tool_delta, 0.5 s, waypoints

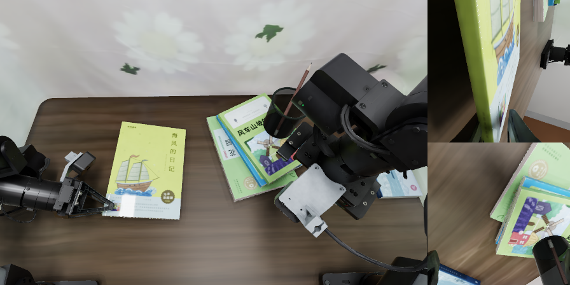R 172 394 138, -3 99 14, -73 -12 67, 98. L -226 520 113, 88 47 -8, 47 -88 -4, 20. Camera 566, 1 89 46, 100 -1 0

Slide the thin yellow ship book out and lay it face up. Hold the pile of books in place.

R491477480495504494500 L496489508515496492505
